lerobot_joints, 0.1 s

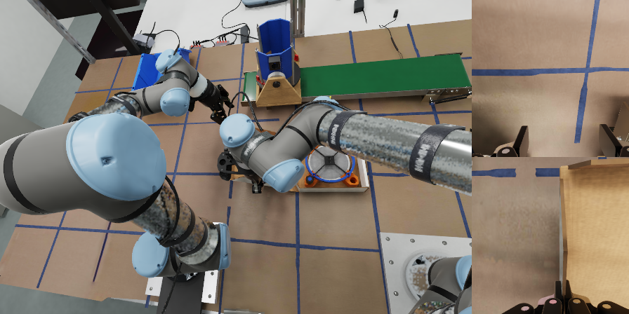R joints 139 -76 107 -118 -91 -42, 251 107 110, 1 -6 -100, 100 3 0, 4. L joints -79 -100 -116 -57 69 280, 512 237 117, 1 -37 -93, 100 3 0, 70. Camera -2 2 859, 40 24 -89, 9 -97 -22
{"right_j1.pos": 139.1, "right_j2.pos": -75.9, "right_j3.pos": 106.9, "right_j4.pos": -118.4, "right_j5.pos": -90.8, "right_j6.pos": -41.6, "right_grip.pos": 4, "left_j1.pos": -79.2, "left_j2.pos": -99.9, "left_j3.pos": -116.1, "left_j4.pos": -57.3, "left_j5.pos": 68.6, "left_j6.pos": 280.5, "left_grip.pos": 80}

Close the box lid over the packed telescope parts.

{"right_j1.pos": 135.1, "right_j2.pos": -82.0, "right_j3.pos": 113.8, "right_j4.pos": -124.4, "right_j5.pos": -85.6, "right_j6.pos": -45.7, "right_grip.pos": 0, "left_j1.pos": -79.2, "left_j2.pos": -99.9, "left_j3.pos": -116.1, "left_j4.pos": -57.3, "left_j5.pos": 68.6, "left_j6.pos": 280.5, "left_grip.pos": 80}
